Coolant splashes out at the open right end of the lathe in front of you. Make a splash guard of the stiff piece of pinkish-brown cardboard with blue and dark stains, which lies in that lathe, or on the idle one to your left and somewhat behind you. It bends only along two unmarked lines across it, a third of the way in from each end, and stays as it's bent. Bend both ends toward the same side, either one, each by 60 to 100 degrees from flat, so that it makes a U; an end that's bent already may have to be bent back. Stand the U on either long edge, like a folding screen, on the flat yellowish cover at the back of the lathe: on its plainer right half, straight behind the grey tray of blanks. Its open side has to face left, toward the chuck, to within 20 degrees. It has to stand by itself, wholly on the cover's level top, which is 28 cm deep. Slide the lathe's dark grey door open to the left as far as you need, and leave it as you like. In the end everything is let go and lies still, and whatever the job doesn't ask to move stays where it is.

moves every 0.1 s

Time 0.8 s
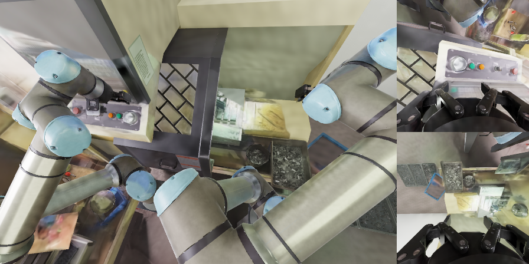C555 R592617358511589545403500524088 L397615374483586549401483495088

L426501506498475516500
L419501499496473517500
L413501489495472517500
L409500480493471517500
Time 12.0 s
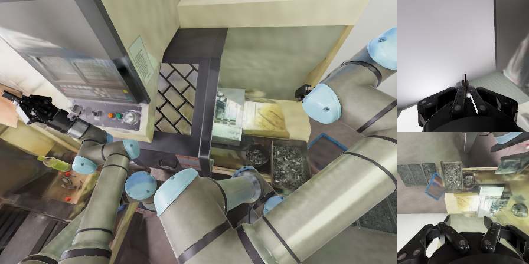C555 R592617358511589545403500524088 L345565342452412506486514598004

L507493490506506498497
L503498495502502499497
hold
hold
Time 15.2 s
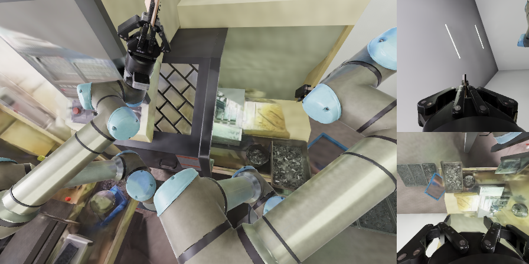C555 R592617358511589545403500524088 L479531355560420496579559516004

L591570554469520526497
L602596553461522531497
L590587546465519527497
L579596533465517526497
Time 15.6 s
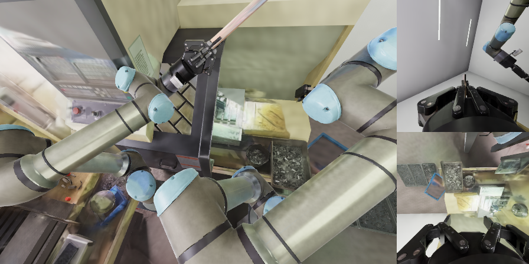C555 R592617358511589545403500524088 L510560372584446507554579470004

L576612527460517527497
L567600523465515524497
L551591511468511521497
L542589505469509521497
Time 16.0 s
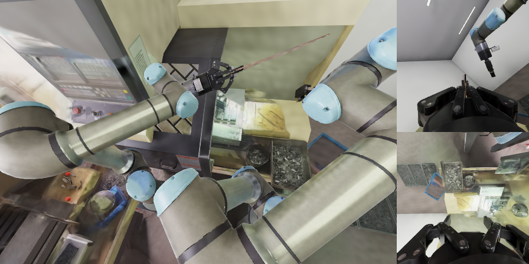C555 R592617358511589545403500524088 L533596380597477509522568430004

L546606503464509525497
L525565499478505515497
L511528498490502507497
L503506499497501501497
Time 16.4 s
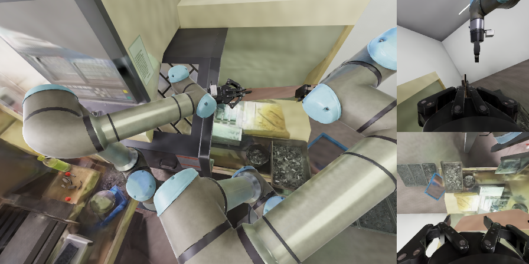C555 R592617358511589545403500524088 L542619380600497506506549413004

hold
hold
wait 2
R501500501500501501500
R502499503501504504500
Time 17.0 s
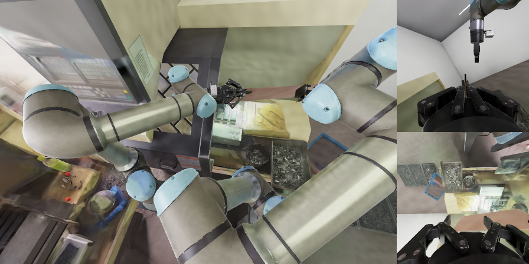C555 R592617358511589545403499525088 L542619380600497506506549413004

R505498507501508508500
R507497511501512511500
R510497515501515515500
R511496518502519518500
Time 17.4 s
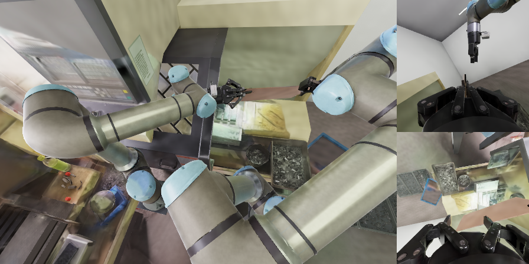C555 R595616362505589545409485539088 L542619380600497506506549413004

R514496521501522520500
R515497522500524522500
R517498524499524523500
R517499524499525524500
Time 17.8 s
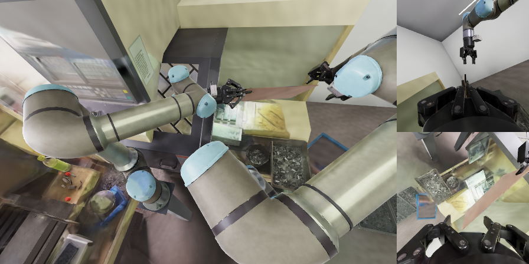C555 R601615370493589546433462563088 L542619380600497506506549413004

R518499524498525523500
R518501523498525523500
R518501522497523522500
R517502520496521520500
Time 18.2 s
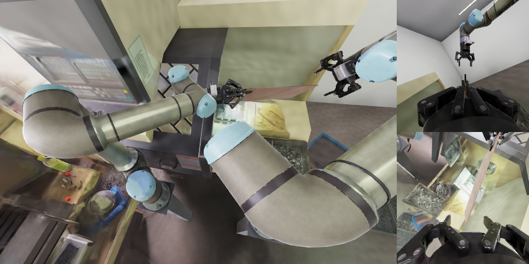C555 R607616378482587547468450580088 L542619380600497506506549413004

R515502518496519518500
R513503515497516515500
R510502512498512511500
R507501507498507506500
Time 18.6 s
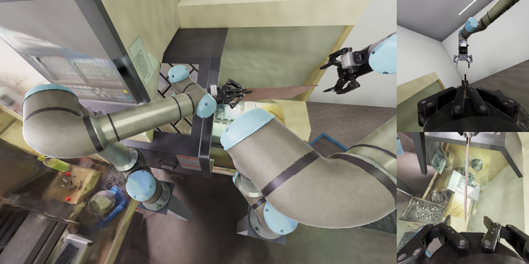C555 R612617383476585547492450586088 L542619380600497506506549413004

R503500503499503503500
hold
hold
hold
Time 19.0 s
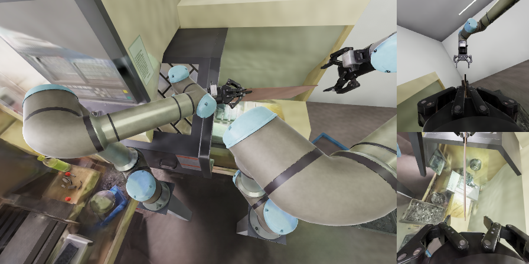C555 R612617384475585547495450587088 L542619380600497506506549413004

hold
R499504502500499500495
R498508505500499500495
R497512507500499500489
R497513507500500500494
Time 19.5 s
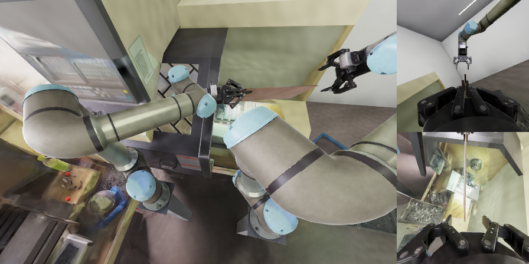C555 R612619386475585547494450586080 L542619380600497506506549413004

R497513506500500500489
R497512506500500500495
R497512506499499501489
R496512506499499501494
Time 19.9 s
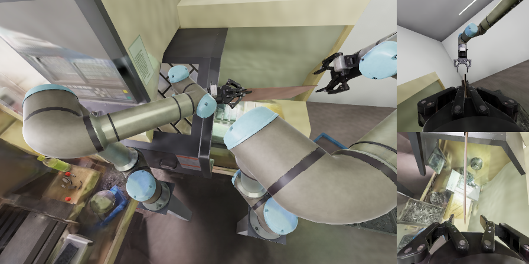C555 R611623388474585547493450586069 L542619380600497506506549413004

R496514507500499501486
R495514507500500500491
R495515508500500500483
R495515507500500500491
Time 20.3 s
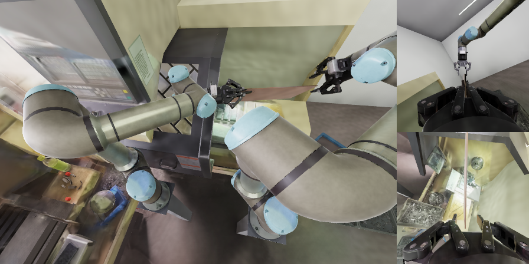C555 R609628391474585547493450586053 L542619380600497506506549413004

R496515507500500500483
R495515507500500500490
R495514508499500500482
R495515508500500501491
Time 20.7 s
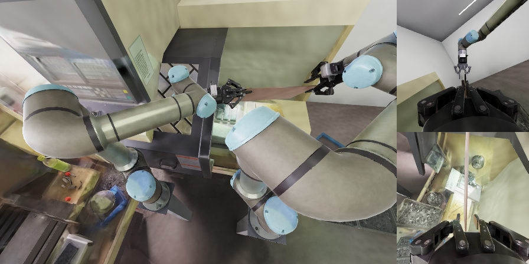C555 R608633393474585547493450586035 L542619380600497506506549413004

R496511506500500501461
R497509504500500500470
R498504501500500500471
R499503500500500500487
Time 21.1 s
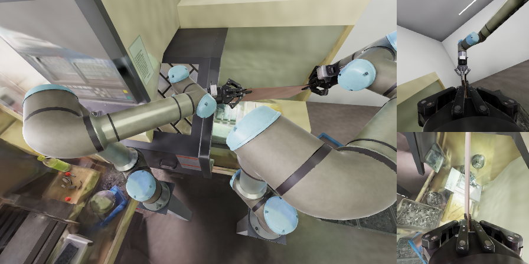C555 R607635395474584547493450586004 L542619380600497506506549413004

hold
hold
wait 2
R500499499499503501497 L500498502501499500497
R500497498498507503497 L500496503501499499497
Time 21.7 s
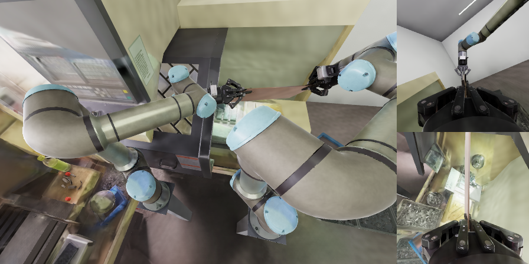C555 R607635394474585547495451587004 L542619380600497506507550413004

R500494496497512505497 L500491507502497497497
R500492495497515507497 L500487508502497496497
R499491494497517507497 L500487510503496495497
R498492494497517508497 L501488509502496496497
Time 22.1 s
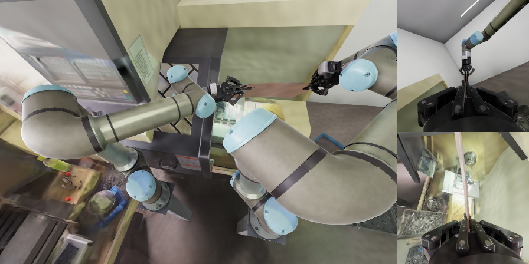C555 R607633392477584548515454588004 L542615383599492510512551415004

R497491494496517507497 L501487510503496495496
R496491494496517508497 L501488509502496495496
R495490494497517508497 L501488509502496495496
R494490495497517508497 L501489509502496495496
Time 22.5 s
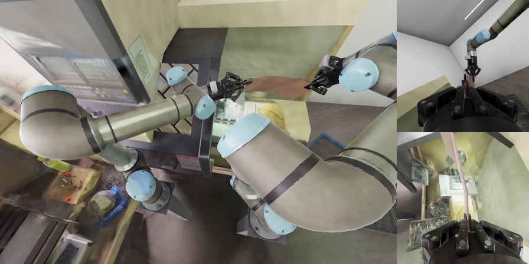C555 R606630390479585549538461584004 L542611387598486515520553417004

R493490495497516508497 L501488509502496496496
R492490496497517508497 L502488509502497495496
R492489496498517508497 L502488509502496496496
R491489497498517508497 L503488509502497495496
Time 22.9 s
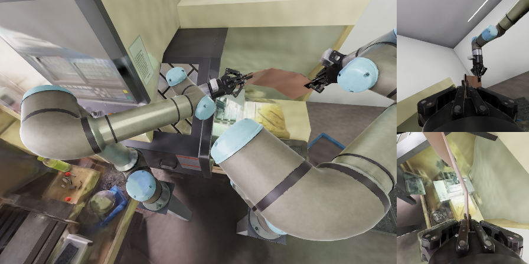C555 R604626388482584550559468575004 L543606390596480519527553420004

R490489497497516508497 L502489509502496496496
R489489497497516508497 L502488509501497495496
R489488498497517508497 L503488509501496495496
R489487498498517507497 L503488509501496495496
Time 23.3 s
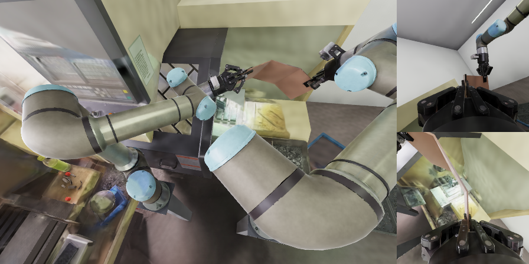C555 R601623387484585551576478561004 L543602394594474523534553422004

R489488499498517508497 L504488509502496495496
R488487500498516507497 L503488509502497495496
R488487501498517508497 L504488509501497495496
R487486501498517508497 L504488509501496495496
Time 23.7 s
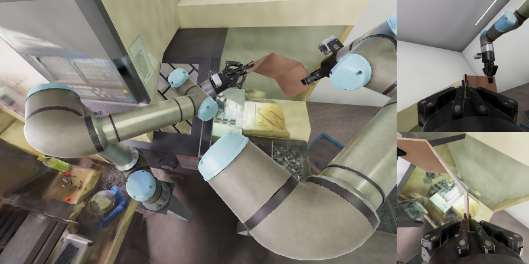C555 R597619387487585551589487544004 L544598398591467527541552425004

R487485501498517508497 L504488509501496495496
R487486502498516508497 L504488510501496495496
R486485503498516507497 L504488510501497495496
R486486503499517508497 L505488509501497495496
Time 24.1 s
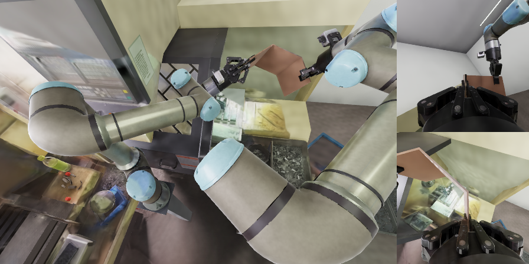C555 R592614387489585552597497525004 L545594402587462532548550428004

R486484504499517507497 L505488509501497495496
R486484505499517508497 L505488509500496496496
R486483506498516507497 L505487509500496495496
R486484506499517508497 L505487508501496495496
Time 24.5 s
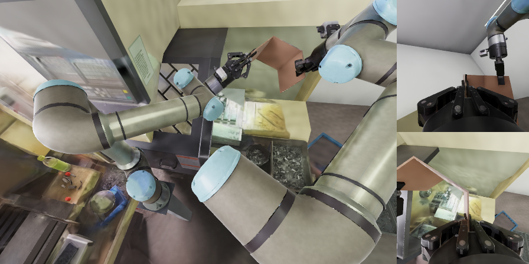C555 R588609389492585552600507503004 L546590405583456536555547431004

R486484507499517508497 L505487509501497495496
R486484508499517508497 L505487509501497496496
R486482509499516508497 L505486509500497495496
R487482510499516508497 L506486509500496495496
